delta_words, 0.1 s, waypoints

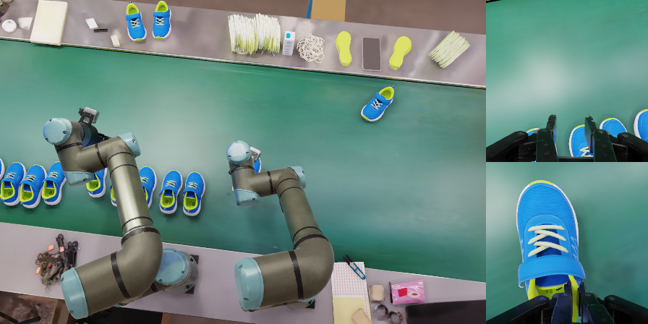R 16 1643 471, 10 99 -5, 86 -11 -50, 7. L -481 1485 592, 13 94 31, 93 0 -37, 35. Camera 1714, 0 95 32, 100 0 0

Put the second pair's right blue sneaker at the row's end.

R left 4 down 12 near 49 tipnear 1 ccw 12 tipright 1 close 7 L right 0 tipaway 0 open 1
